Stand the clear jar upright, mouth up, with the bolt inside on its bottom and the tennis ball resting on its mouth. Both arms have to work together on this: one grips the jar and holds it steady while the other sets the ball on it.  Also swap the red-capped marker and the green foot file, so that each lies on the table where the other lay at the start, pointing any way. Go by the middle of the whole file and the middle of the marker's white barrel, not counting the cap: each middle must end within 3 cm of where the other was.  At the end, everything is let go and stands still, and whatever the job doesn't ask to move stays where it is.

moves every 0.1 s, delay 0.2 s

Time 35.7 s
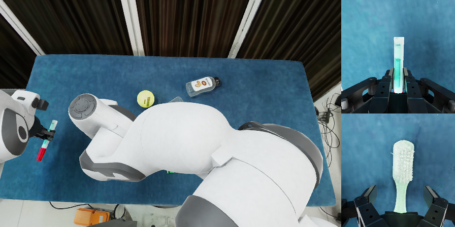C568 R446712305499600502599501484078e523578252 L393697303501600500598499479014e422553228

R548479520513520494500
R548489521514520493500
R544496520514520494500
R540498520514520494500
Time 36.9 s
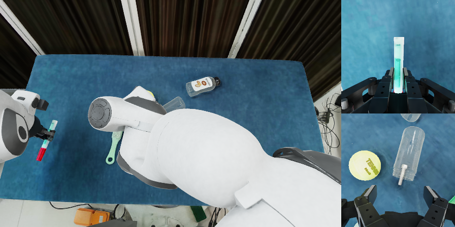C568 R482700324529591531573500431078e526567241 L393697303501600500598499479014e422553228

R515494517506510492500
R513495517506509493500
R509497516505507494500
R507499514504506494500
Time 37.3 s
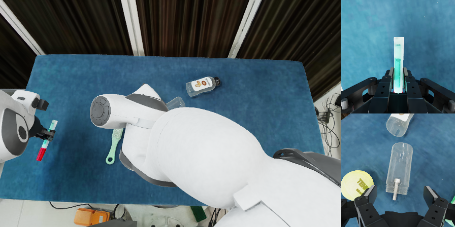C568 R489699327537587532565500424078e526567240 L393697303501600500598499479014e422553228

R506500514503506494500
R505501514503505494500
R504502514503505495500
R503504514502505495500
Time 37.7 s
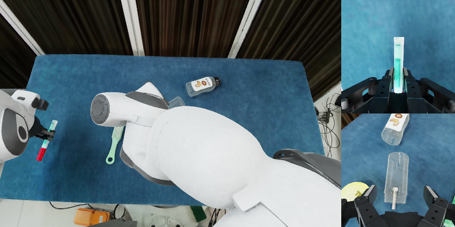C568 R492697328542585532560501420078e525567240 L393697303501600500598499479014e422553228

R501505512502504495500
R498506511501502496500
R496506510501501497500
R495506510501501497500
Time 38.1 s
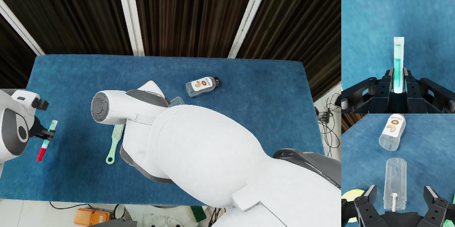C568 R495696330545583532557501418078e525568240 L393697303501600500598499479014e422553228

R496505510501501497500
R496505510501501497500
R496505509
R496504506
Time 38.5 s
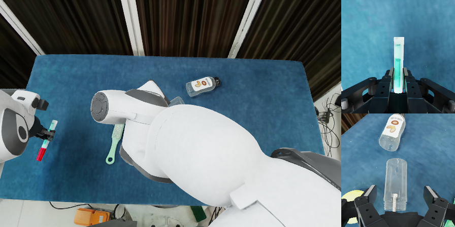C568 R495697330546583532556501417078e524568241 L393697303501600500598499479014e422553228

R498503504
R499500501
R501498500
R502497498
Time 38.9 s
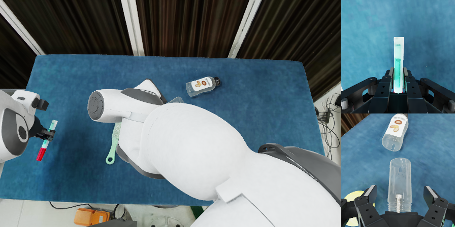C568 R493699332548582532556500417078e522570243 L393697303501600500598499479014e422553228

R502497498
R501497497
R501497497
R501497497
R501497497
R501497497
R501497497
R501498497
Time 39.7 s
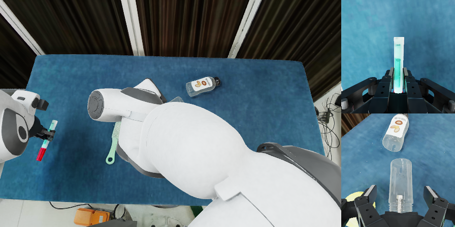C568 R493698333548582532556500417078e522571243 L393697303501600500598499479014e422553228

R502499496
R502501496
R502501496
R501501497
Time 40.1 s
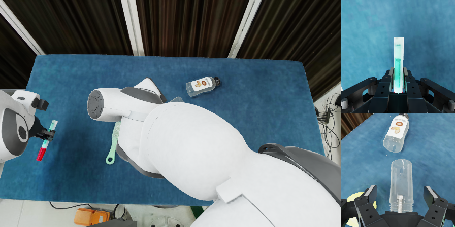C568 R493698333548582533556501417078e522570242 L393697303501600500598499479014e422553228

hold
hold
hold
hold
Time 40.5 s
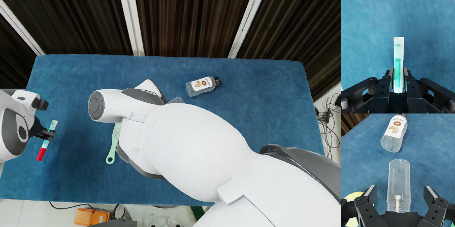C568 R494698332548582532556500417078e522570242 L393697303501600500598499479014e422553228

R502506503
R506511505
R511520509
R515528513
R512526514
R511529516
R509528516
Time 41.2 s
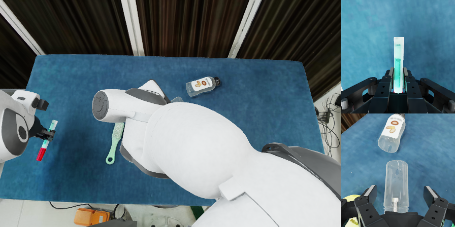C568 R497700332548582531555499417078e523570243 L393697303501600500598499479014e422553228

R507527517
R505523516
R503521516
R502518517
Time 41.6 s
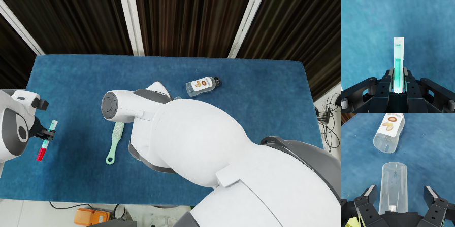C568 R501706333548582530555498417078e522573246 L393697303501600500598499479014e422553228

R502517517
R501517518
R501517518
R501518519
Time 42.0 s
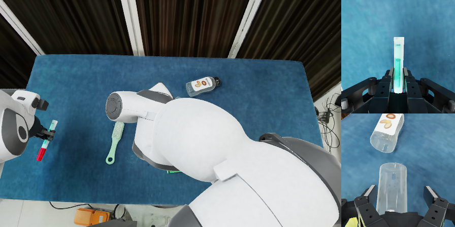C568 R502708334548583530555498417078e522574247 L393697303501600500598499479014e422553228

R500516518
R499515518
R498513517
R497512517
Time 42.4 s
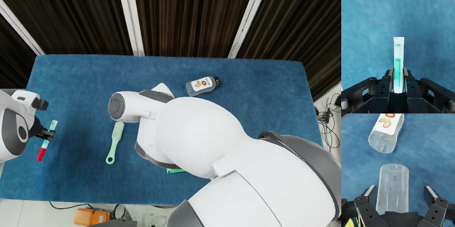C568 R503710334548583530555498417078e522575248 L393697303501600500598499479014e422553228

R497511516
R497511516
R497511516
R497511516
R498510514
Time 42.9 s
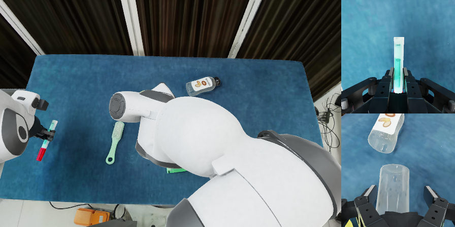C568 R504711335548582530555498417078e522575249 L393697303501600500598499479014e422553228

R498508510
R499504505
R499500502
R499497499
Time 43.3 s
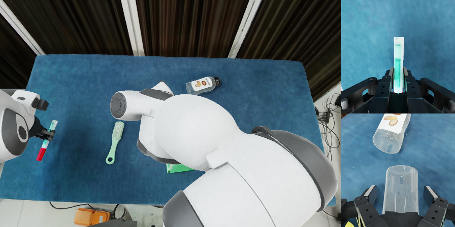C568 R503714338548582532556500417078e521578251 L393697303501600500598499479014e422553228

R500496498
R500496497
R500496497
R501496497
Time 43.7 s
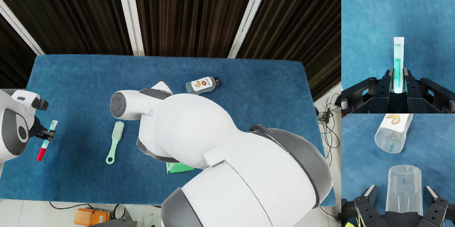C568 R503714339547582532556500417078e520579252 L393697303501600500598499479014e422553228

R501496497
R501496497
R501497497
R501497496
R501498496
R502499495
R502500496
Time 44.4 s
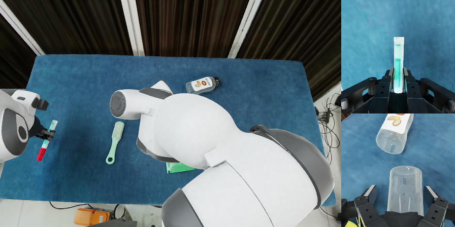C568 R503713340547582533556501417078e520579251 L393697303501600500598499479014e422553228

R501500497
hold
hold
hold
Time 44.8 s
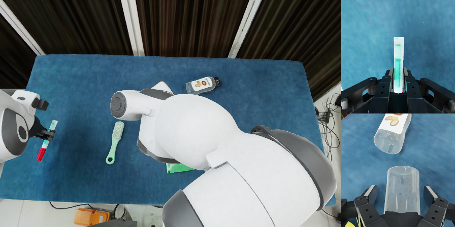C568 R503713339547582532556500417078e521578251 L393697303501600500598499479014e422553228

hold
R500500500500500500460
R500500500500500500460
R500500500500500500460
R500500500500500500460
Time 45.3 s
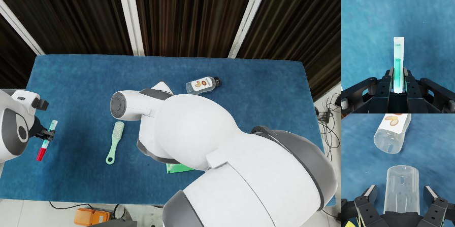C568 R503713338547582532556500417070e521578251 L393697303501600500598499479014e422553228

R500501500500500500460
R500501500500500500460
R500501500500500500460
hold
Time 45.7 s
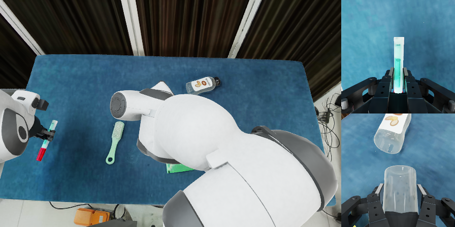C568 R503713338547582532556500417052e521578251 L393697303501600500598499479014e422553228

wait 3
R499493501497500504490
R499485500495500507490
R499475500490500514490
R501466498486501519490
R506468496485503522490
R510473494485505523490
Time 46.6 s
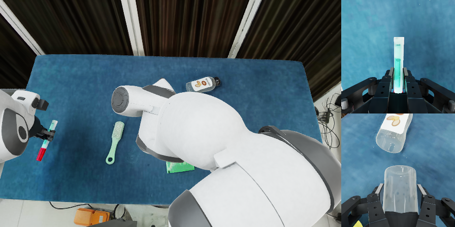C568 R502710339542586528556500417052e524576250 L393697303501600500598499479014e422553228

R511485490486507523490 L512501500500505500490
R510495487486509523490 L525502500500509500490
R508501488488509522490 L539503500500514500490
R506503490490508520490 L550504499501518500490
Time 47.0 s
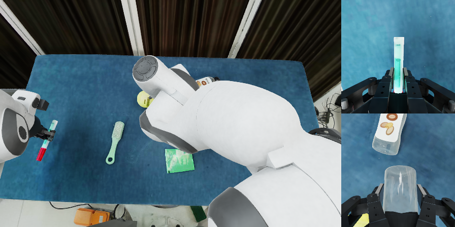C568 R505702338523596513551500414052e535570249 L393697304501600500597499477014e422553228

R504502492492507518490 L552504498501518500490
R503501492493507518490 L552503497502519500490
R503499493493507518490 L550502497502519500490
R503498494494507517490 L547500497503518500490
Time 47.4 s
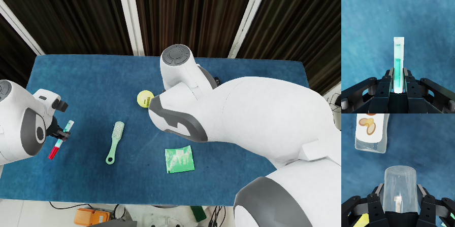C568 R508704335506600502542499409052e542569250 L406699304501600498592498462014e424553228

R505498495494507517490 L548500497503518500490
R505498495495507518490 L549500497503518500490
R504498495495507518490 L547500496503518500490
R505498495496507518490 L548500496503518500490
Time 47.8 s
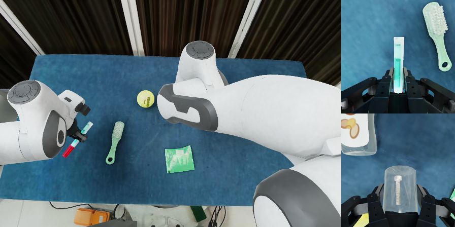C568 R510704333491599495535498406052e548569250 L420700305500600497584498446014e427553229

R505498496496507518490 L548500497503518500490
R504499496496507518490 L546501497503518500490
R503499497496507519490 L547502497503518499490
R503500497496507519490 L547503498503519499490
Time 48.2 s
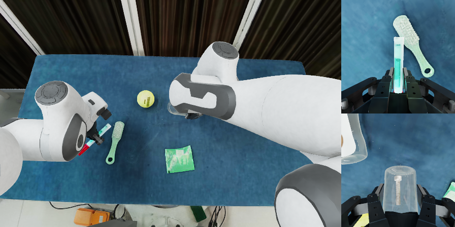C568 R512704331475596491528499404052e554568250 L435701304500600497573498432014e430553229

R502501497496507519490 L546504498502518499490
R502502498497507520490 L547505499502519499490
R501502499497507520490 L549507501502519499490
R500502500497507520490 L549508503501519499490
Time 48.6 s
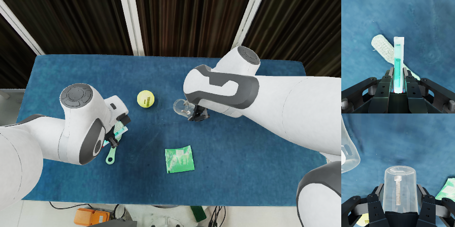C568 R515703329460591490521499402052e560568250 L448701303499600499559499420014e433553229

R500501500497507521490 L551508505501519498490
R500500501498508521490 L553509505500519498490
R500500502499508521490 L552509505500518498490
R501500502499508521490 L552511504500518498490
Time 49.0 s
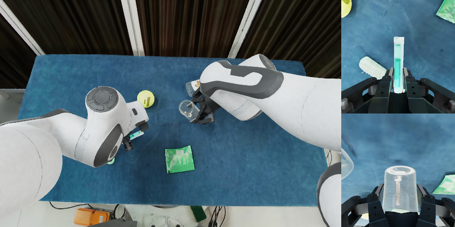C568 R517704327445583491514499401052e567570250 L461701303498600500543500410014e435553231

R501500502500508521490 L551512504500517498490
R500500503500507520490 L548512503500516498490
R498499505501506517490 L539511503499511498490
R497500506501505515490 L530516502499508498490
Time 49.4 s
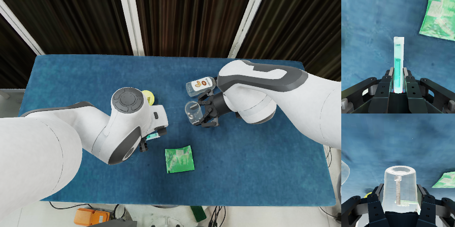C568 R520705325432573494507498400052e574572250 L475703303498600500525501403014e437555236

R496501507502505514490 L522519502499505498490
R495501508502505514490 L517521502500504498490
R496501508503505513490 L515521502
R496499509503504511490 L513517502
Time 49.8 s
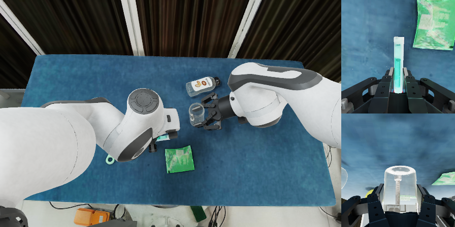C568 R521706324425566496503497400052e580575251 L482706303499600500515500401014e439557241

R496500510503503509490 L510515502
R495501510502503508490 L508514503
R495503511502503508490 L507514503
R495504511503503508490 L506514503
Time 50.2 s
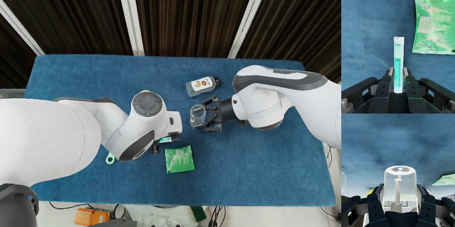C568 R521708324422563497501498400052e583577252 L484710303499600499513500401014e439560246

R496504512503503507490 L507513502
R497504514503503507490 L507512502
R498502515503503506490 L507510502
R498501516503503506490 L507507502
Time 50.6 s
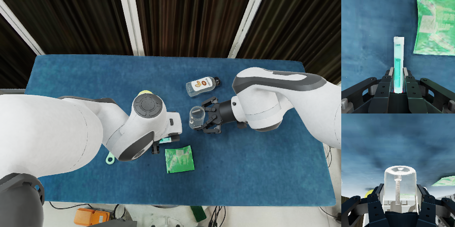C568 R520709322421561497502497400052e584578252 L484712303499600500513500401014e439561248

R498501516503503506490 L506506502
R498501516503503506490 L506505503
R498501516503503506490 L506505503
R498501516503503506490 L505504502
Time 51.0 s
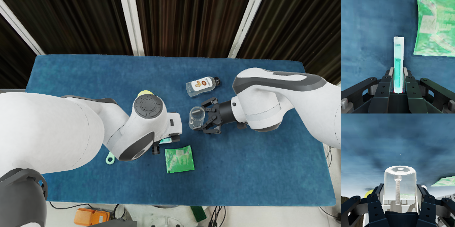C568 R520710322421561497502497400052e584579253 L484713303499600499513500401014e440561249

R498501515503503505490 L504504501
R499500511502502504490 L502502500
R499500506
R499500502
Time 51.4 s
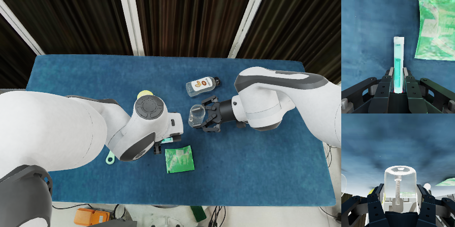C568 R520710325419558500500499400052e585581254 L486714304501600500514500401014e441562250

hold
hold
hold
hold
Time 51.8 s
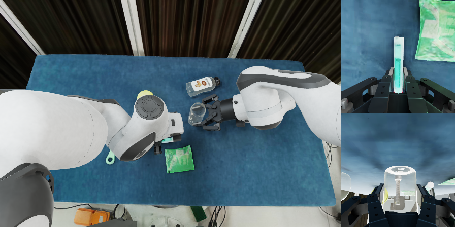C568 R520710327417556501499500400052e587582254 L486715304501600500514500401014e441562251

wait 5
L499499500500501500540
L499499500500501500540
L499499500500501500540
L499499500500501500540
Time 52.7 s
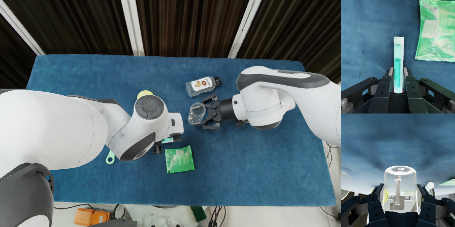C568 R520710327418557501499500400052e587582254 L486715304501600500514500401019e441562251

L499499500500501500540
L499499500500500500537
L499499500500500500525
L499499500500500500514
